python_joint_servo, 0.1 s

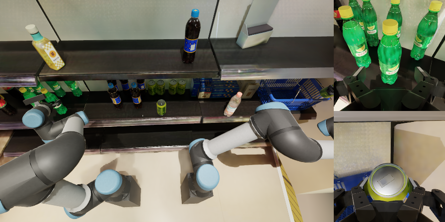R joints -266 -52 68 -166 -33 -26, 397 -1028 309, 87 -41 -28, -42 -91 0, 63. L joints -149 -88 126 -183 -94 3, 435 650 191, 74 36 -57, 44 -90 1, 85. Camera -168 -19 960, 57 -4 -82, -5 -100 2
right.servo_j([-4.640, -0.907, 1.195, -2.893, -0.576, -0.461])
right.gripper.move(0.063)
left.servo_j([-2.596, -1.541, 2.206, -3.196, -1.644, 0.046])
left.gripper.move(0.085)

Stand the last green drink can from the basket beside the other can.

right.servo_j([-4.645, -1.109, 1.400, -2.760, -0.611, -0.605])
right.gripper.move(0.023)
